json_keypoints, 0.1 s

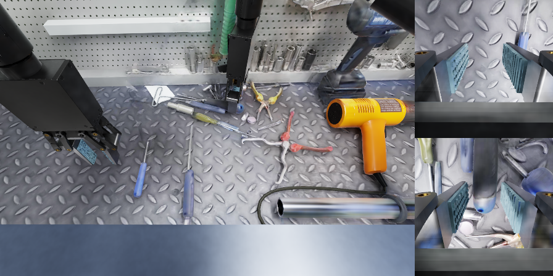R 503 -70 34, 0 0 -100, 95 -31 0, 36. L 310 215 76, 0 0 -100, 2 -100 0, 38. Base. Head 0 55. Camera 112 0 422, 57 1 -82, 0 -100 -1
{"right": {"points": [503.2, -70.4, 153.6, 476.7, -61.5, 33.6, 530.0, -79.1, 33.6]}, "left": {"points": [309.6, 215.3, 196.2, 310.2, 186.2, 76.2, 309.0, 244.2, 76.2]}, "base": [0.0, 0.0, 0.000], "head": [-0.001, 0.961]}

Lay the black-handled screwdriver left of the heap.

{"right": {"points": [502.8, -70.0, 146.6, 475.2, -60.8, 26.5, 530.7, -79.1, 26.6]}, "left": {"points": [309.5, 215.3, 196.2, 310.3, 185.3, 76.2, 309.0, 245.2, 76.2]}, "base": [-0.1, -0.1, 0.000], "head": [0.000, 0.959]}
